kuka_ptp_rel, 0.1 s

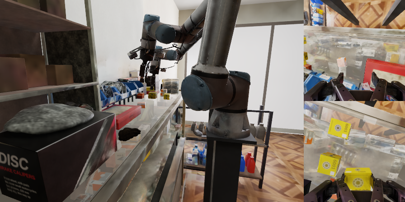R joints 71 -86 126 -138 -85 -34, 488 -313 98, 15 5 -99, -28 96 0, 59. L joints 47 -101 129 -140 -92 -49, 418 92 198, 24 -28 -93, -7 95 -31, 74. Camera 105 1018 264, 27 -94 -19, -96 -27 0

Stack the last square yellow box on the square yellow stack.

R: PTP_REL {A1 -1.27, A2 0.47, A3 -0.09, A4 -0.64, A5 0.03, A6 1.26}
R: GRIP(19.8)
L: PTP_REL {A1 -1.67, A2 4.07, A3 -2.93, A4 1.20, A5 1.53, A6 -2.49}
L: GRIP(73.3)
